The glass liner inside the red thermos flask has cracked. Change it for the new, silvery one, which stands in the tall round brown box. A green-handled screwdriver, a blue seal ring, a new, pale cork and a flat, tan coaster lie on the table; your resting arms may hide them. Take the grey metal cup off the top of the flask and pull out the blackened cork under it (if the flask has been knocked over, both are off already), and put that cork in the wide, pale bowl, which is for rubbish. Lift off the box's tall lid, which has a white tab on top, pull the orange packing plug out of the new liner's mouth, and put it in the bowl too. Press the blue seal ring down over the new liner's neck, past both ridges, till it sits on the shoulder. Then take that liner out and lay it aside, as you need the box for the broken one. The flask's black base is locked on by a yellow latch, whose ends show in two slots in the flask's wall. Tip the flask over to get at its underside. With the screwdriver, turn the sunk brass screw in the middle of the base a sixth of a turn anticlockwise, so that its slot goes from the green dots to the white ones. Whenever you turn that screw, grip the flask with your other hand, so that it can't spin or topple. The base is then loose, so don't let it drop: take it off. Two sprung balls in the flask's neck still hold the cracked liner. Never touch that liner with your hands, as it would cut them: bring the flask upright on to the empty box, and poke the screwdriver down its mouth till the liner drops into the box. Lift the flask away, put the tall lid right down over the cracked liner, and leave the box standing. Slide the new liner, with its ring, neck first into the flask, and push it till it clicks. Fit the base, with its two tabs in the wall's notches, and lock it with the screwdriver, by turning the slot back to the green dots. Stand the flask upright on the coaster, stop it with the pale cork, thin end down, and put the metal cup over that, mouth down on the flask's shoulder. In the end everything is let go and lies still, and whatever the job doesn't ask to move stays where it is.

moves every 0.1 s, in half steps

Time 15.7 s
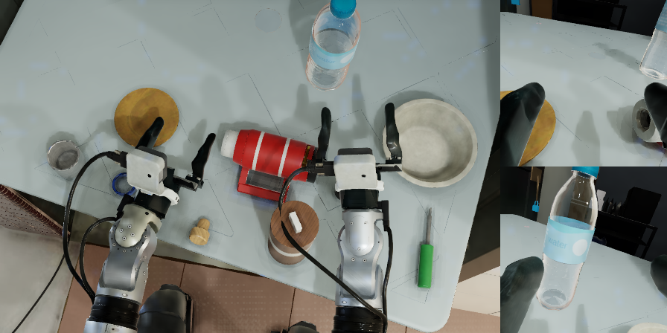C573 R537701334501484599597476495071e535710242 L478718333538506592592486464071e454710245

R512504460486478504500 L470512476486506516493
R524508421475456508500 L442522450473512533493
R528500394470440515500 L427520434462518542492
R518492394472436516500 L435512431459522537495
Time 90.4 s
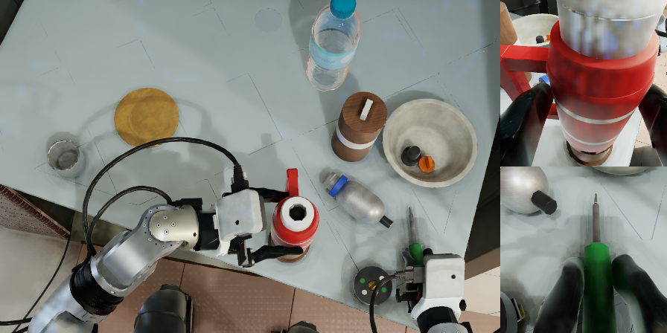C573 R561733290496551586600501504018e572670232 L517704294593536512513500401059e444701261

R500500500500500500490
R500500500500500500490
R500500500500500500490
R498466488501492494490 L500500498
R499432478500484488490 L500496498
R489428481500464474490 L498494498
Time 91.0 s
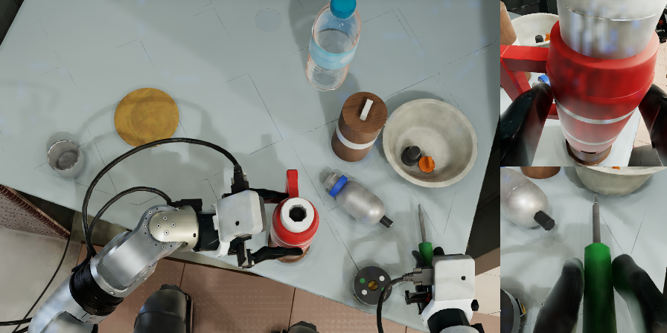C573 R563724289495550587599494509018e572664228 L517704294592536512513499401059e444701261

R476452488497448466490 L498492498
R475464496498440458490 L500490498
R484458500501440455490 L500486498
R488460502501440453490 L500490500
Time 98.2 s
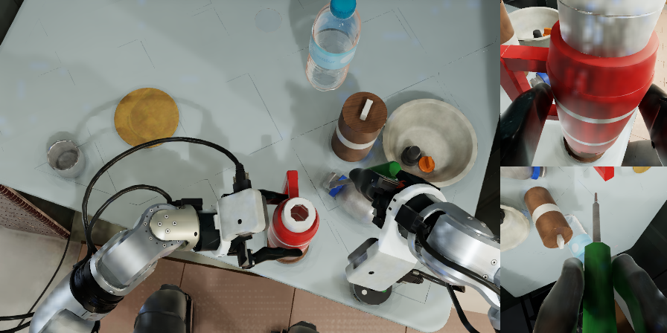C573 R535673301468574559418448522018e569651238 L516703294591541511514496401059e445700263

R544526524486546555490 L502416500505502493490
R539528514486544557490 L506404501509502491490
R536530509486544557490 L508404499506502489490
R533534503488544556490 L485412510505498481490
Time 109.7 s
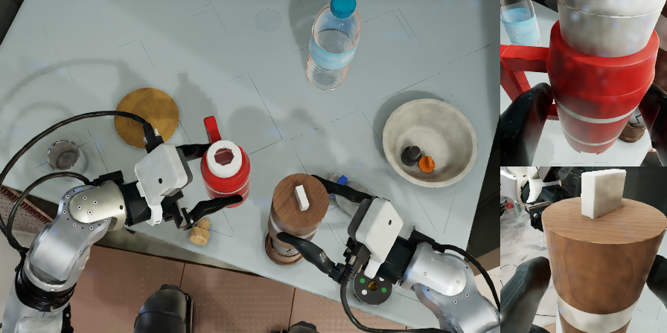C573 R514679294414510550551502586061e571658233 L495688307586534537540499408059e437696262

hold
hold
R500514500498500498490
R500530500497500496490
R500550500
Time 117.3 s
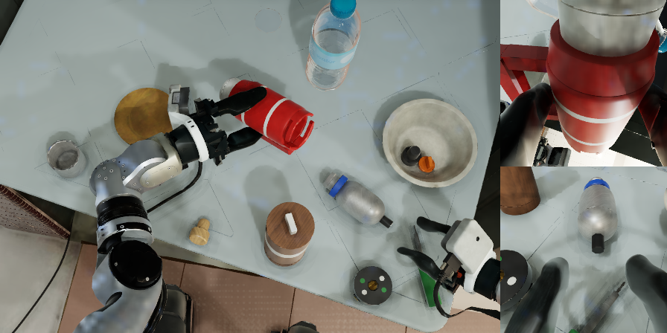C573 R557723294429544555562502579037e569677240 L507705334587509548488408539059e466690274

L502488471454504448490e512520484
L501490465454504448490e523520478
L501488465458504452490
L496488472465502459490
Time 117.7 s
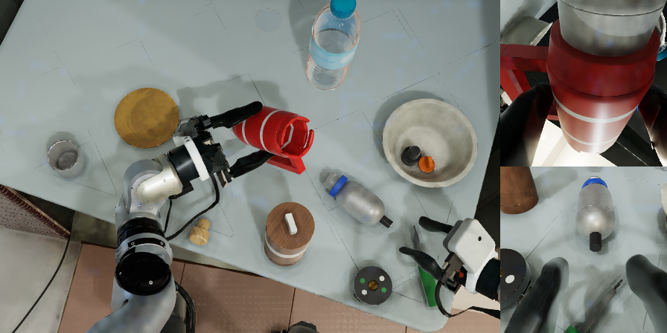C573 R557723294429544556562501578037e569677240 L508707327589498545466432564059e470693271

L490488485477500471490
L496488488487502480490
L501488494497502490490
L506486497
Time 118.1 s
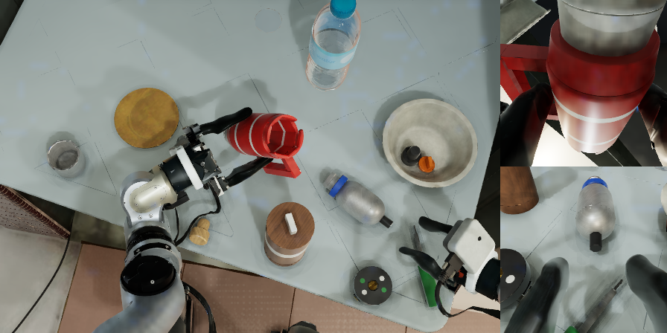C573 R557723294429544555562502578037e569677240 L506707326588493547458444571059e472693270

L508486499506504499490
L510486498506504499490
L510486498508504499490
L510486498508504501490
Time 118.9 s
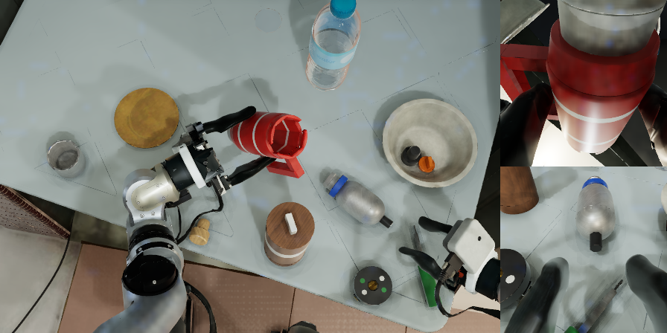C573 R557723294429544555562502578037e569677240 L507705325589492545459442570059e473692270

hold
hold
hold
R482518515
R466534531
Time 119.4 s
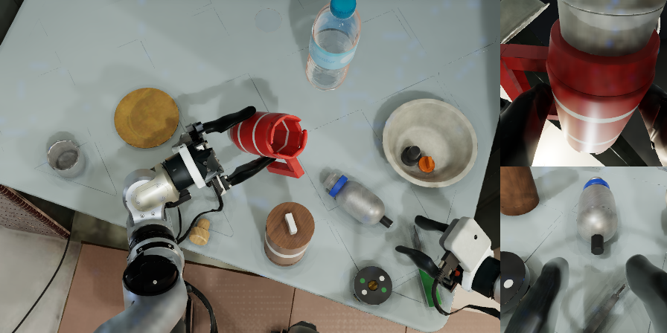C573 R555725296428543555562502579037e568678241 L507705325589492545459442570059e473692270

R465538534
R476530526
R486520514
R491514509
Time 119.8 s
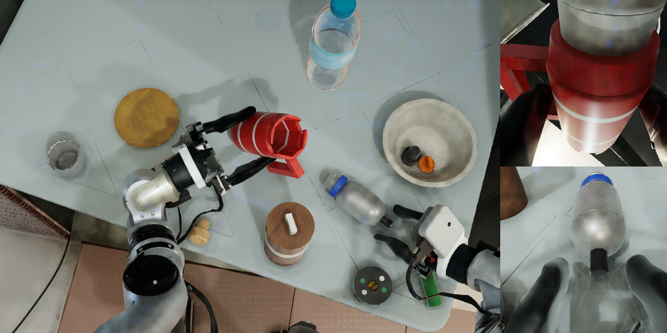C573 R550729300429543555562502578037e565683245 L507705325589492545459442570059e473692270

R497506505
hold
hold
hold
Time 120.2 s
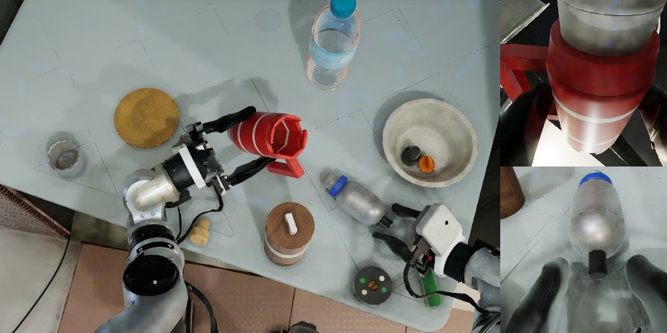C573 R549730301429543555562502578037e565683245 L507705325589492545459442570059e473692270

R500500498498500498463
R500500500498500498463
R500498500500500500478
R500498502502500500489
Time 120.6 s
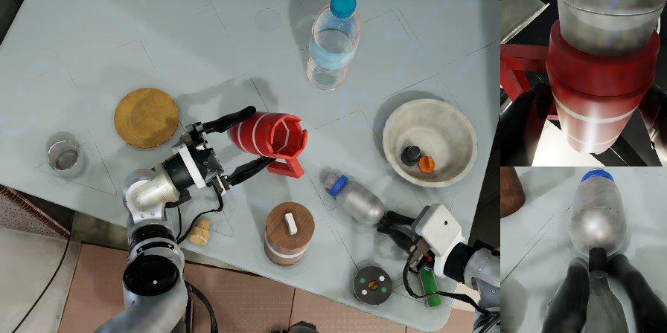C573 R549730300429544555562503578012e565682245 L507705325589492545459442570059e473692270

R500500502502500500489
R500500502500500500489
R498450502500494490490
R498400502501490480490
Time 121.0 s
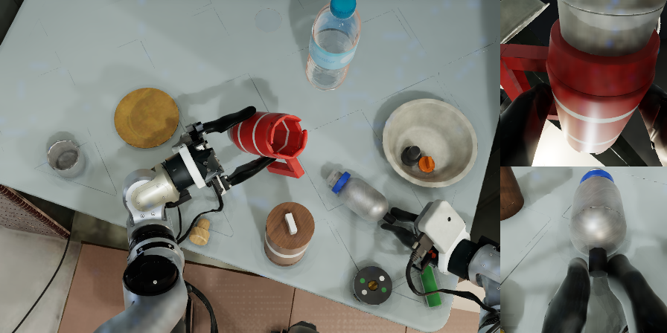C573 R551724302431547556562498578012e566677245 L507705325589492545459442570059e473692270

R490372500502476461490
R475384494496466450490
R473390496495464440490
R477392495496468436490
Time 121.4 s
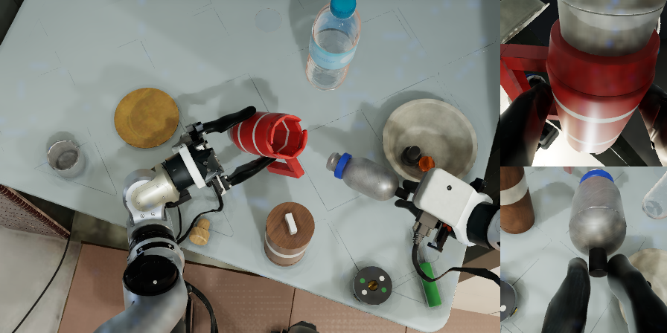C573 R549699303440566545542478588012e569657240 L507705325589492545459442570059e473692270

R468396501498474432490
R459390508502478431490
R444392515503482429490
R434392518505484428490
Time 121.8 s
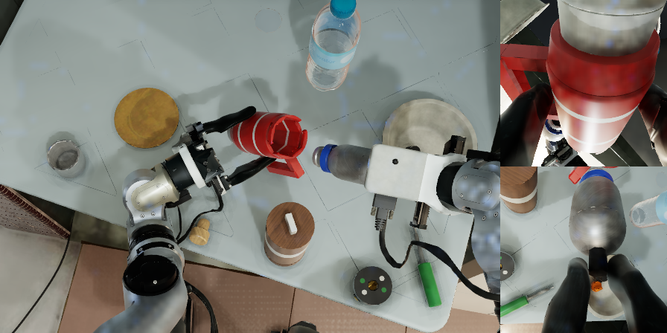C573 R541679305465585539516465592012e564645243 L507705325589492545459442570059e473692270

R438408520506490436490
R444424521508492446490e436450546
R465462520506498471490e458476533
R477488520506500487490
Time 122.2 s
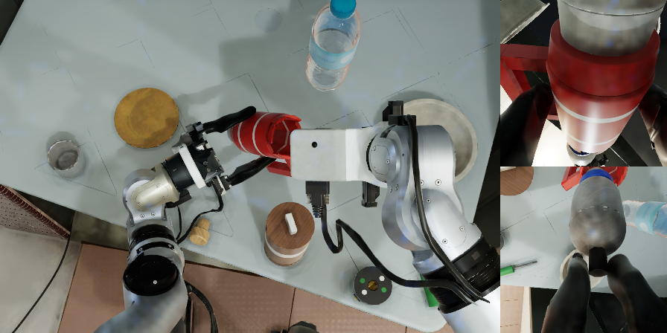C573 R531670308488592538498461592012e555636251 L507705325589492545459442570059e473692270

R490496514506502497490
R496494511506502499490
R497492507
R497492507
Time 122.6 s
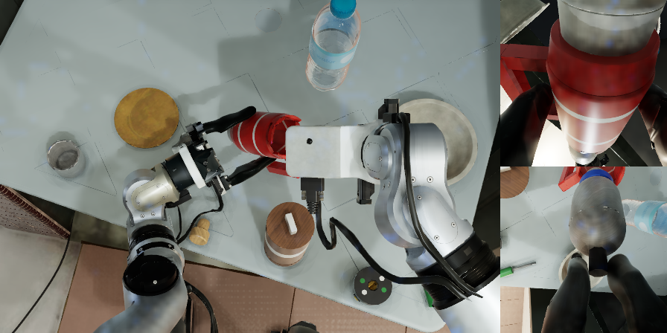C573 R530670309489592539499461592012e554636252 L507705325589492545459442570059e473692270

R497492505
R497492505
R497494505
R498496502
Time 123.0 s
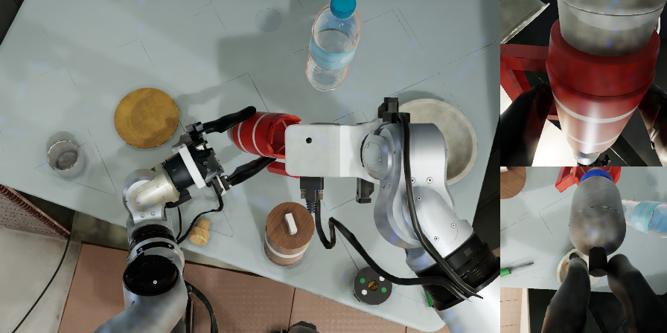C573 R530670309489591540499460591012e554636252 L507705325589492545459442570059e473692270

hold
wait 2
R489510508498500498490
R478522515493500497490
R469540523493500497490
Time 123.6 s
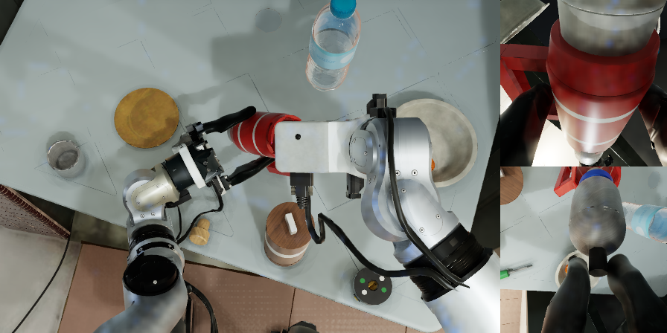C573 R527672311491592539497461592012e551637255 L507705325589492545459442570059e473692270

R467550525
R467556525
R465556524
R463554524
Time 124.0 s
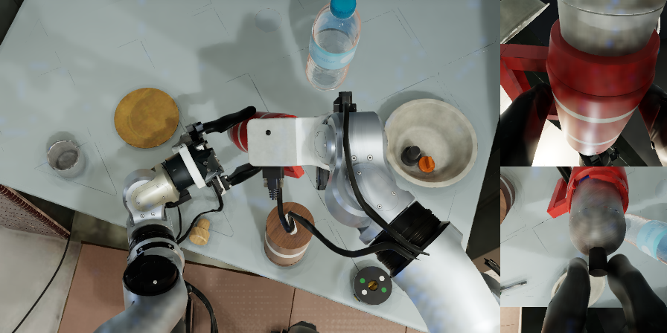C573 R521683316492592538497462592012e547640261 L507705325589492545459442570059e473692270

R463554524
R467548523
R471544521
R480530513
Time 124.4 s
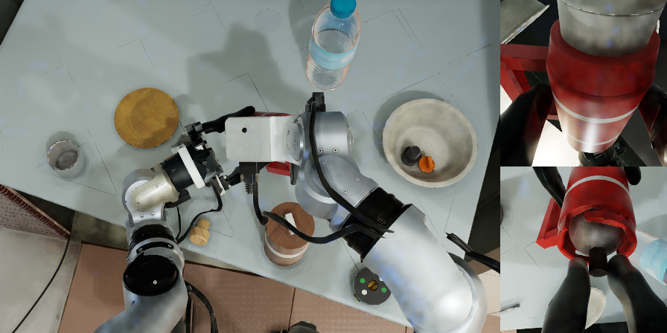C573 R515692319492592538497461592012e543645266 L506705326589493546459442570059e473692270

R487520508
R494508503
R496504501
hold
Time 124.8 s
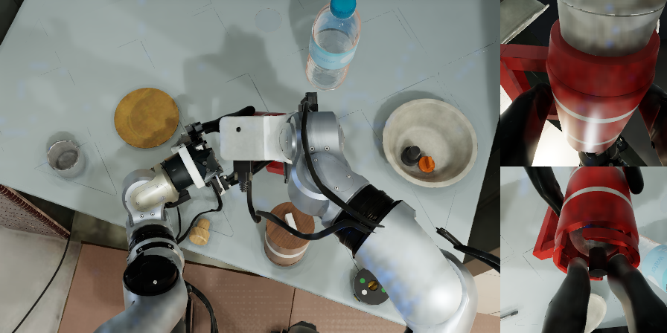C573 R514693320492592538498461592012e541646267 L506705326589492546459442570059e473692270

hold
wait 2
R500498498500502502514
R500498498500500502510
R502500498500500500507
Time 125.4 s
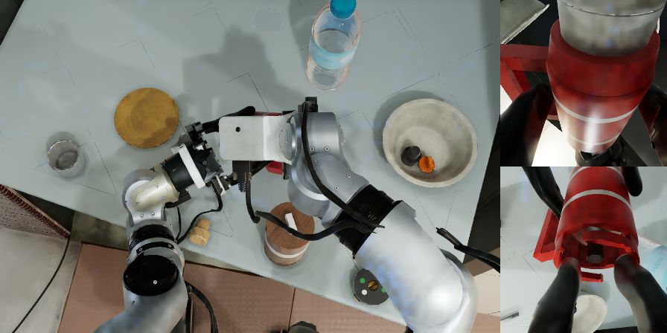C573 R514693320491592538498461592021e542646267 L507705325589492545459442570059e473692270

hold
hold
hold
R509490495
R515478492
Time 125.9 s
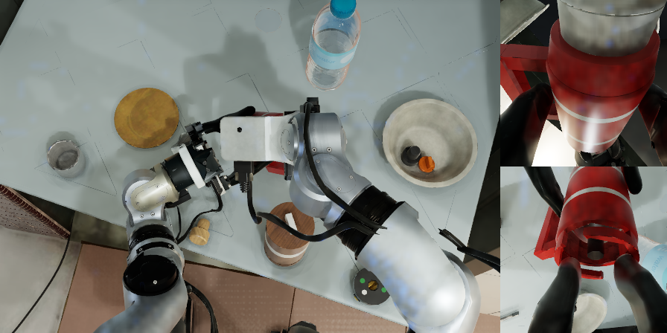C573 R515692320491592539499461592021e542646266 L507705325589492545459442570059e473692270

R515478490
R511486490
R505496493498500498479
R501498496498500500479
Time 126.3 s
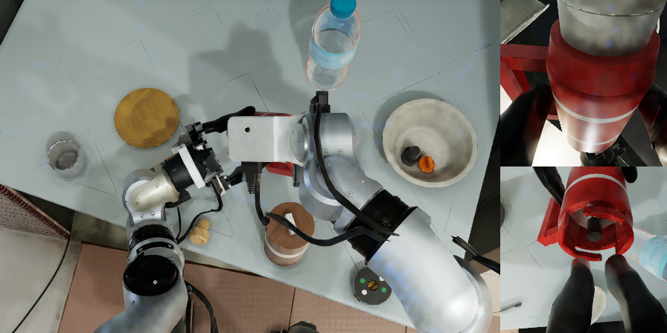C573 R516689319491592539499461592004e544644265 L507705325589492545459442570059e473692270

R502500498498500500491
R500500500
hold
hold
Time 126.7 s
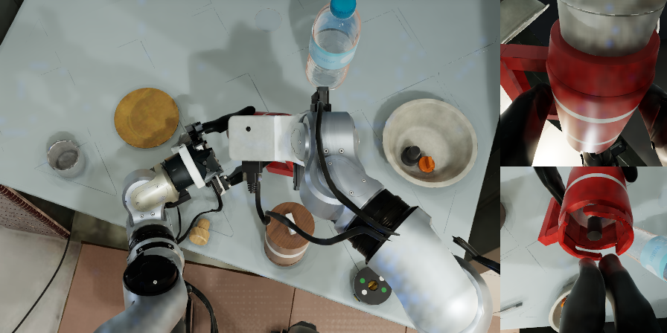C573 R516689319491592538499462592000e544644265 L507705325589492545459442570059e473692270

R488508502
R476516504
R477520506
R483522509
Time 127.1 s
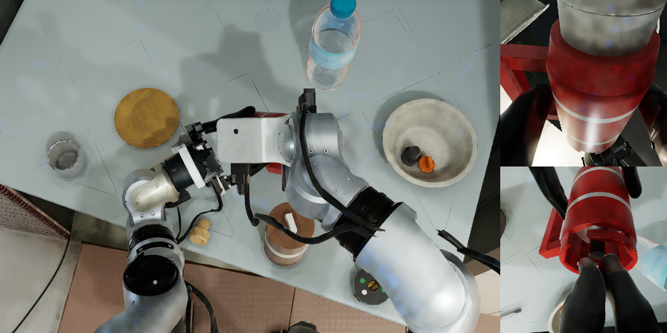C573 R513692319491592538498462592000e541645266 L507705325589492545459442570059e473692270

R489518510
R489514510
R493512505
R494512503
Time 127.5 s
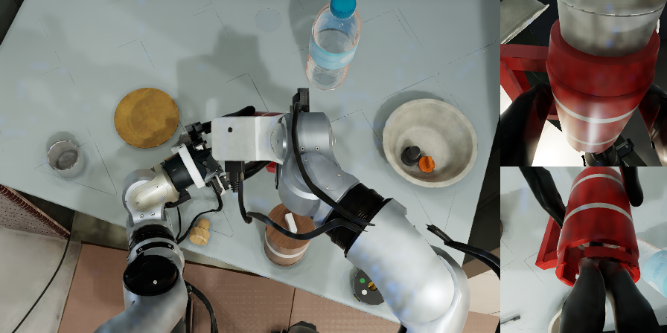C573 R512694320491592538498462592000e540646268 L506705326589492546459442570059e473692270

R496506503
R498506500
R498506500
R498506500
R498506500
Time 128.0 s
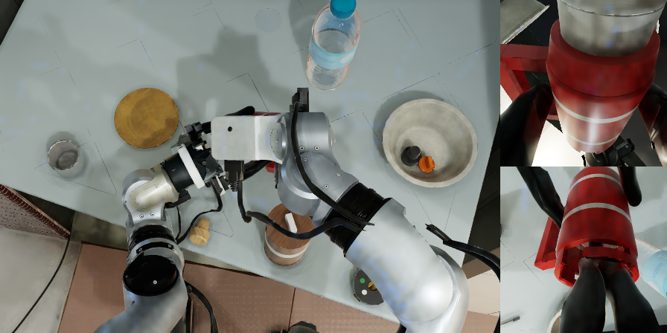C573 R511694320491592538499462592000e540647268 L506705326589493546459442570059e473692270

R498506500
R498504498
R500504498
hold
hold
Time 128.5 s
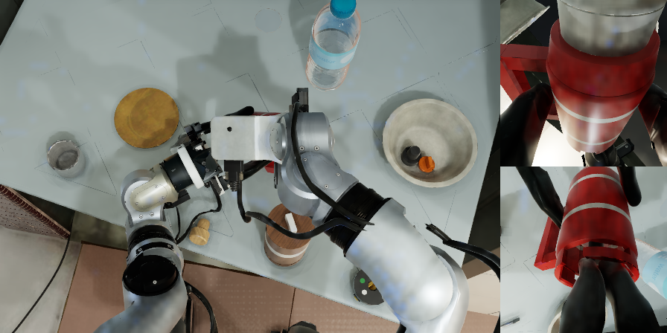C573 R511694320491592538499461592000e540646267 L506706326589493546459442570059e473692270

R516476487
R535450474
R555460451494506499518
R569484435488512498518 L496506501
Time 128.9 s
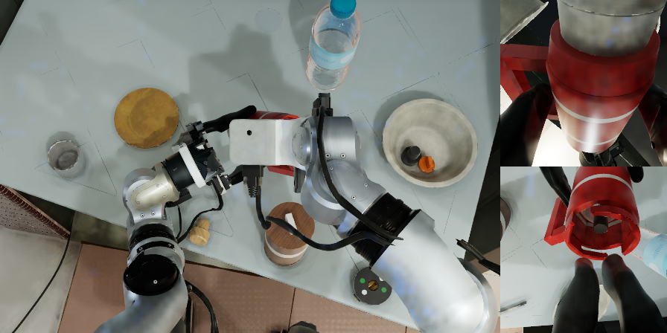C573 R518689316491593537501463593010e546644263 L507704325589492545459441570059e473692270

R574528416477520497540 L496506501
R575554410473524498529 L496506501
R570572404471526498540 L496504501
R568578403471530498528 L498504500
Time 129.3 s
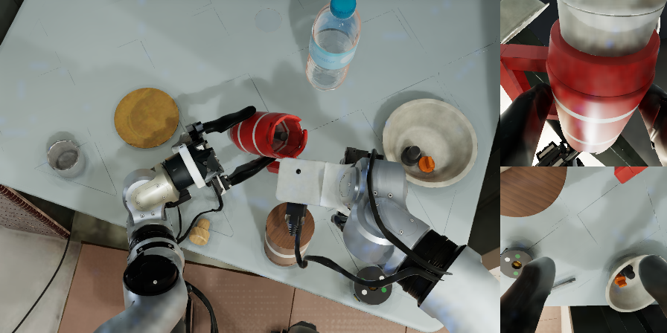C573 R532699300497597523516478596061e556645256 L507705325589492545459442570059e473692270

R562580402471532498515
R558582400471532498500
R548576406471530498500
R541568413473528498500
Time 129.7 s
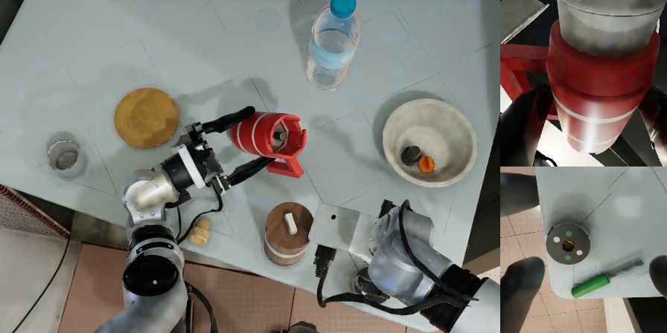C573 R542713283500600506535495593069e563651250 L507705325589492546459442570059e473692270

R527548439482522499500
R520532459488516500500
R509514480496506499500
R504504489
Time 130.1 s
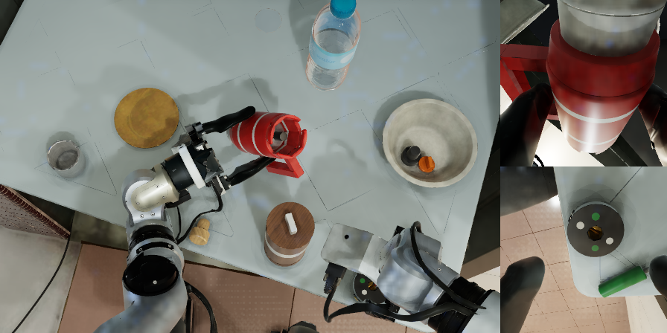C573 R545719276501600499543500590069e565653248 L507705325589492545459442570059e473692270

R501500494
R501498496
R501498496
R501498496
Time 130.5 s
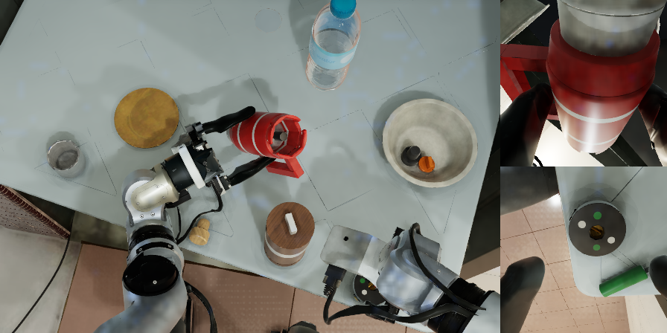C573 R545719276501600499543500590069e565653248 L507705325589492545459442570059e473692270

hold
hold
hold
hold
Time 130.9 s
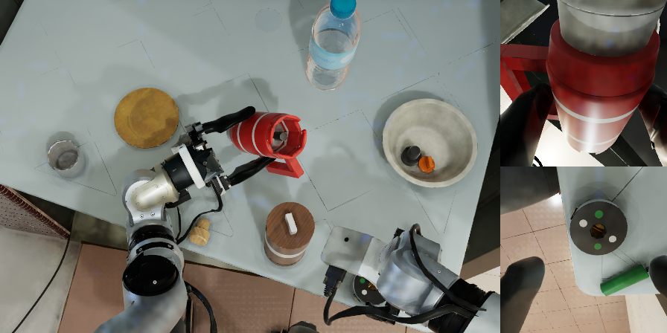C573 R546718276501600499543500590069e565654248 L507705325589492545459442570059e473692270

R495526507
R490552512
R490558512
R492544513
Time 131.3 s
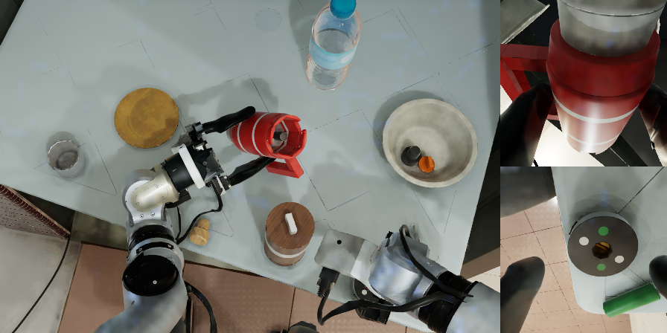C573 R544726276502600497543502590069e564657251 L507705325589492545459442570059e473692270

R496528511
R497518507
R497508505
R496504503
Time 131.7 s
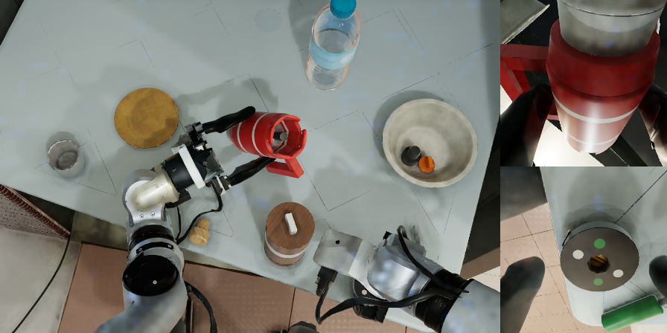C573 R544729277501600499543501590069e564659252 L507705325589492545459442570059e473692270

R496502503
hold
hold
hold
hold
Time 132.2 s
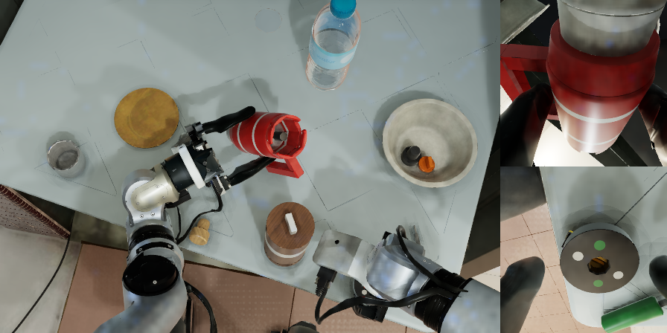C573 R544730277501600499543501590069e564660252 L507705325589492545459442570059e473692270

hold
hold
hold
hold
R500500500500500500471
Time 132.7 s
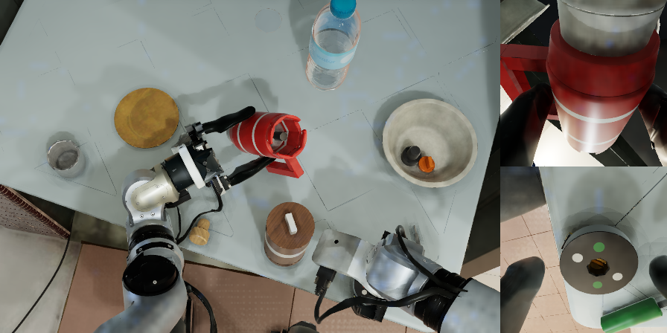C573 R544730277501600499543501590064e564660252 L507705325589492545459442570059e473692270

R500500500498500500471
R500500500500500500482
R500500500500500500488
R500500498500500500488
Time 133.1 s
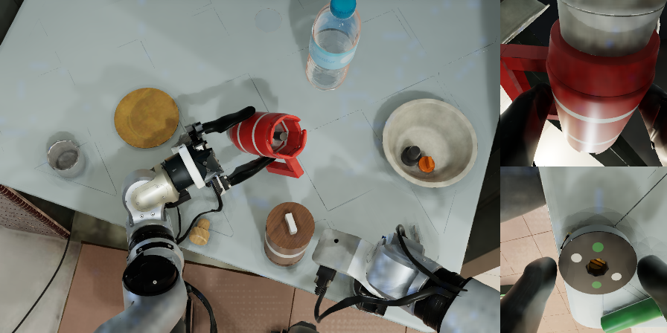C573 R544730277501600498543501590053e564659252 L507705325589492545459442570059e473692270

R502500500500500500488
R494458513505502509490
R486416526511506517490
R471392549519510531490
R457394563525512543490
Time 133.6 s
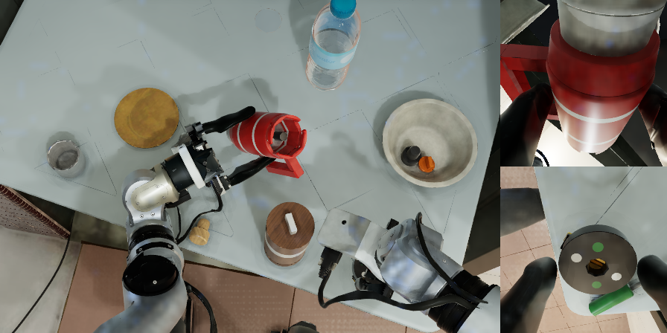C573 R541716283490599507547498588053e565654249 L507705325589492545459442570059e473692270

R451396576527512546490
R448392583529508546490
R446392583528502538490
R444392583527498534490
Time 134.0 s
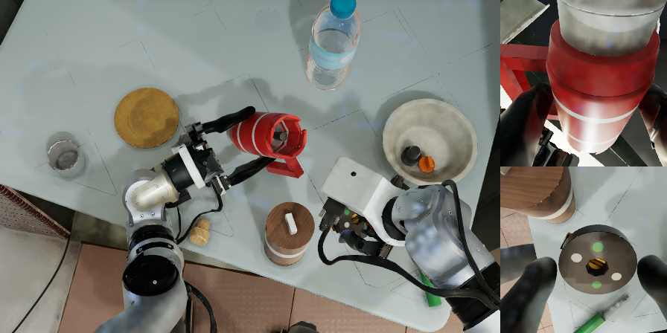C573 R533700297467591524551496586053e564650249 L507705325589492545459442570059e473692270

R442392584527492528490
R444392583526488524490
R451414574523488519490
R457436565520492513490
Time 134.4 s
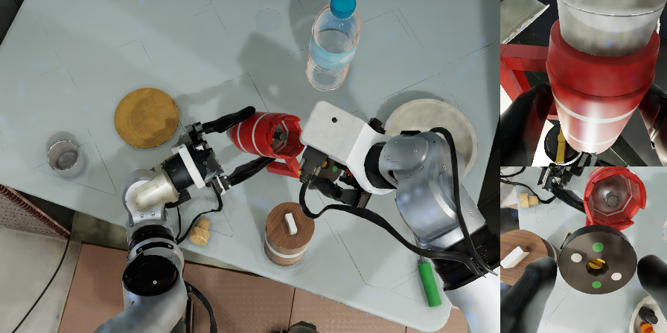C573 R522685310453583531546493589053e558648256 L507705325589492545459442570059e473692270

R472470545513496508490
R480492529509498505490e487514520
R492498515505500503490e498514510
R495494507
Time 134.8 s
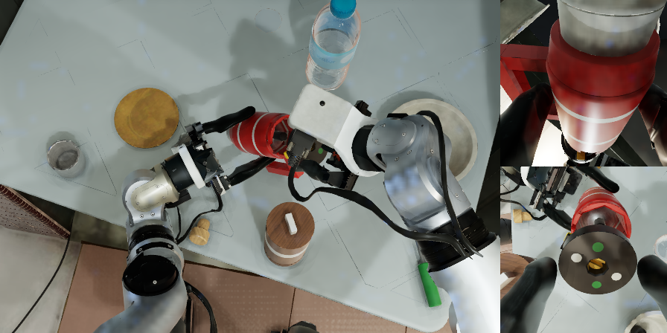C573 R519685315450580533545491589053e556650259 L507705325589492545459442570059e473692270

R499484504
R498488502
R498490502
R498490502
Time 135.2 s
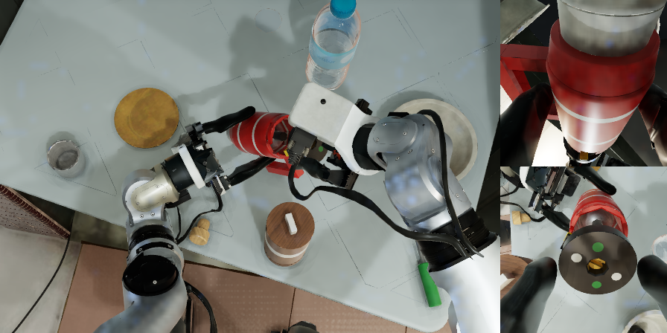C573 R519684315450580534545491589053e556650259 L507705325589492545459442570059e473692270

R498492502
R498492502
R500496502
hold
